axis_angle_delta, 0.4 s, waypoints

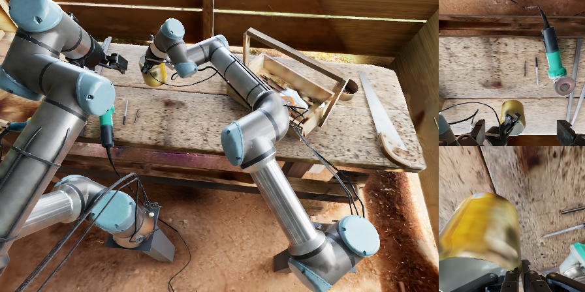R 637 436 163, 16 57 -81, -97 24 -2, 8. L 372 421 412, 46 1 -89, -1 100 1, 87. Camera -180 44 963, 50 3 -86, 9 -100 2

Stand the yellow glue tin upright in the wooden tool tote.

right position: 9.2 -15.4 12.0; rotation: -0.34 -0.67 0.65 5.5; gripper: 0.0
left position: 0.0 0.0 0.0; rotation: 0.19 0.96 -0.22 0.1; gripper: 8.8
